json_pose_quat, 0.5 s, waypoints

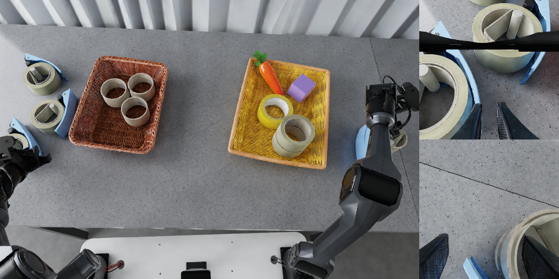R 391 -583 98, 15 -57 -81, -97 -25 0, 64. L 317 460 79, 74 12 -66, 18 -98 3, 15. Camera -2 -1 868, 40 -5 -92, -4 -100 4
{"right": {"position": [0.391, -0.583, 0.098], "rotation": [0.188, 0.751, -0.584, 0.244], "gripper": 0.064}, "left": {"position": [0.317, 0.460, 0.079], "rotation": [0.023, -0.906, -0.091, -0.412], "gripper": 0.015}}

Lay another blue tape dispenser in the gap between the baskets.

{"right": {"position": [0.387, -0.583, 0.098], "rotation": [0.190, 0.749, -0.587, 0.240], "gripper": 0.065}, "left": {"position": [0.316, 0.466, 0.081], "rotation": [0.034, -0.903, -0.105, -0.414]}}
